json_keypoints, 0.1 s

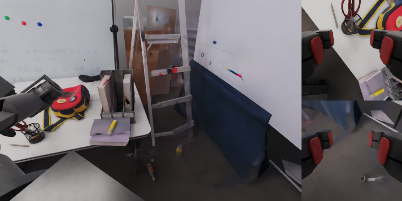R 713 -413 -215, 76 -1 -65, -1 -100 0, 106. L 241 888 210, 26 32 -91, 94 15 32, 106. Base. Head 31 35. Camera 123 27 731, 70 42 -57, 51 -86 0
{"right": {"points": [621.3, -412.2, -137.3, 713.6, -350.5, -215.0, 712.1, -476.5, -214.8]}, "left": {"points": [210.9, 849.5, 319.2, 300.5, 897.7, 229.6, 182.5, 878.3, 189.8]}, "base": [0.0, 0.0, 0.000], "head": [0.542, 0.617]}

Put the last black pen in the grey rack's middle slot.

{"left": {"points": [210.5, 851.5, 315.5, 292.4, 900.1, 223.8, 188.2, 883.9, 189.3]}, "base": [0.1, 0.1, 0.000], "head": [0.540, 0.618]}
